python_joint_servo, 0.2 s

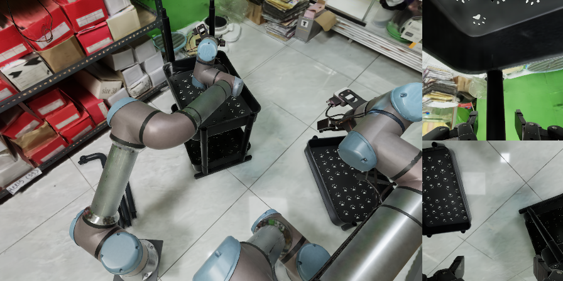R joints 46 -125 111 -94 -71 -42, 375 -359 599, 45 1 -89, -2 100 0, 88. L joints 63 -41 54 -165 -66 -12, 969 73 512, 90 0 -43, 0 100 0, 49. Camera -97 14 1209, 55 3 -83, 6 -100 0
right.servo_j([0.795, -2.190, 1.933, -1.642, -1.245, -0.725])
right.gripper.move(0.088)
left.servo_j([1.095, -0.710, 0.949, -2.879, -1.147, -0.206])
left.gripper.move(0.049)

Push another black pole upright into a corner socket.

left.servo_j([1.111, -0.949, 1.321, -3.024, -1.210, -0.181])
